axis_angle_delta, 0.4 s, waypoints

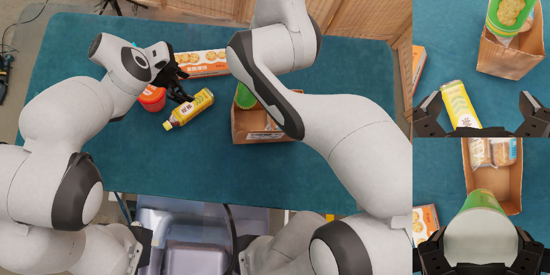R 489 -150 353, 0 1 -100, -100 -5 0, 69. L 491 41 214, 6 -67 -74, -94 -29 18, 85. Camera 19 -43 1194, 30 2 -95, 8 -100 1

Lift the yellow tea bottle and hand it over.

right position: -0.8 -3.6 0.3; rotation: -0.41 0.09 0.91 3.5; gripper: 3.0
left position: 0.2 0.7 -4.4; rotation: 0.85 0.25 0.46 29.0
